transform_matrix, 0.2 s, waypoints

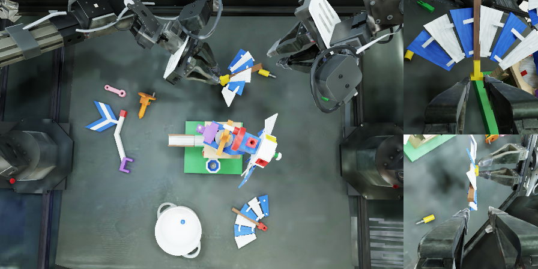R 187 -132 258, -2 63 -78, 47 69 55, 21. L 182 -24 155, -41 -80 -44, -88 22 42, 15. Camera 2 -4 694, 9 2 -100, 1 -100 -2
right matrix: -0.883 0.469 -0.025 0.187 0.350 0.692 0.631 -0.132 0.313 0.549 -0.775 0.258; gripper: 0.021
left matrix: 0.236 -0.882 -0.407 0.182 -0.558 0.221 -0.800 -0.024 0.796 0.416 -0.440 0.155; gripper: 0.015

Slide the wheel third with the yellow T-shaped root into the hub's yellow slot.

left matrix: 0.275 -0.870 -0.409 0.175 -0.551 0.206 -0.809 -0.025 0.788 0.448 -0.422 0.150; gripper: 0.000
